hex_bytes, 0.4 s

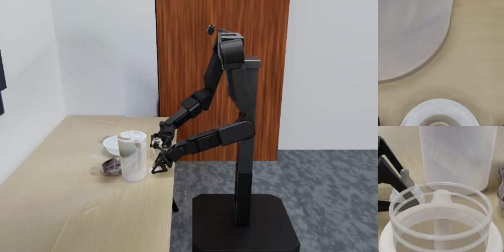R -170 784 1834, -28 5 -96, -96 0 28, 66. L -170 826 1653, -77 64 1, 1 0 100, 69. Base. Camera 846, 0 34 94, 100 0 0

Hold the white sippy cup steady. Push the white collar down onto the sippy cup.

8027FB80B7FF7F9807B88800800800800800800A27800800800
